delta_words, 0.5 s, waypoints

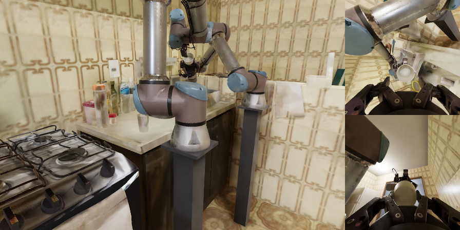R 111 35 1497, -18 -57 -80, -97 -4 25, 68. L 92 -20 1437, 22 57 79, -15 82 -55, 87. Camera 546, 0 28 96, 100 0 0

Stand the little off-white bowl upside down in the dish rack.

R right 75 down 82 near 1 tipaway 26 ccw 12 tipleft 1 close 40 L near 2 tipaway 0 open 1
